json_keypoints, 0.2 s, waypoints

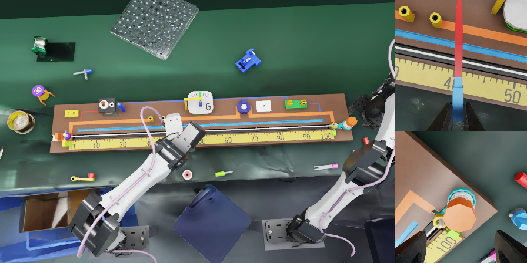R 373 -561 120, 1 -1 -100, -75 -66 0, 56. L 325 85 139, 48 6 -87, 19 -98 4, 7. Camera 81 24 1084, 27 -1 -96, -5 -100 0
{"right": {"points": [372.5, -559.7, 239.7, 402.0, -536.1, 119.6, 344.9, -586.6, 119.9]}, "left": {"points": [267.1, 77.7, 243.7, 327.7, 71.6, 139.5, 322.7, 98.1, 138.5]}}

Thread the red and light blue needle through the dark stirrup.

{"right": {"points": [372.5, -559.7, 239.8, 402.3, -535.9, 119.7, 344.7, -586.8, 120.0]}, "left": {"points": [272.1, 36.4, 228.6, 330.4, 33.6, 123.3, 328.6, 53.5, 123.7]}}
